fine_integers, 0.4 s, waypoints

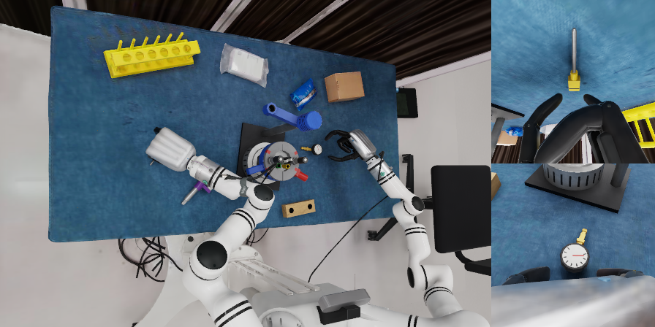R 465 -227 41, -15 76 -63, 97 23 6, 51, tips -13 91 127, -29 132 148, -26 72 85, -38 80 64, -56 81 57. L 458 310 42, 43 -31 -85, 58 82 0, 28, tips 24 96 112, 48 124 136, 41 79 83, 54 82 67, 68 86 54. Camera 345 507 967, 6 -42 -91, -1 -91 42
46533,-22672,4078,-14445,-18786,-7519,5066,-1325,9074,12679,-2860,13172,14762,-2586,7158,8541,-3764,7993,6443,-5572,8101,5699,45843,31019,4186,7842,24793,-2290,2763,2357,9552,11187,4785,12400,13636,4059,7926,8304,5373,8198,6689,6801,8560,5415

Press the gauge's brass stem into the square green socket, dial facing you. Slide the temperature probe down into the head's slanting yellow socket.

46057,-19444,1705,-14425,-18783,-7519,5767,-1322,9084,12667,-2860,13149,14759,-2584,7158,8537,-3761,7995,6438,-5571,8101,5697,47600,29777,814,8277,24606,-2339,3415,2352,9559,11174,4779,12326,13618,4059,7926,8304,5373,8198,6689,6803,8560,5418
